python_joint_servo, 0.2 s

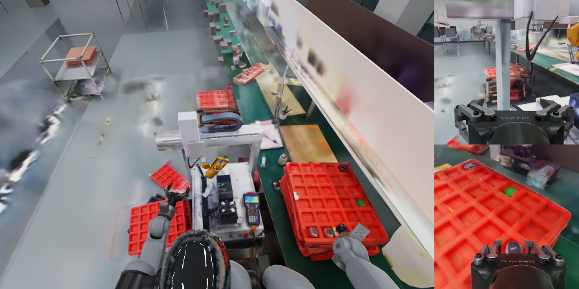R joints -29 -48 -40 134 133 0 30, 267 -617 311, 50 -50 -70, -70 -72 1, 41. L joints 85 -78 -34 -117 -11 26 6, 540 215 192, 95 -16 -26, -17 -99 0, 102. Camera -61 -50 1282, 64 4 -76, 3 -100 -2
right.servo_j([-0.512, -0.844, -0.695, 2.330, 2.316, -0.003, 0.522])
right.gripper.move(0.041)
left.servo_j([1.485, -1.358, -0.595, -2.045, -0.190, 0.456, 0.097])
left.gripper.move(0.102)

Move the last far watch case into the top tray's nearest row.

right.servo_j([-0.537, -0.708, -0.597, 2.285, 2.330, 0.076, 0.669])
right.gripper.move(0.040)
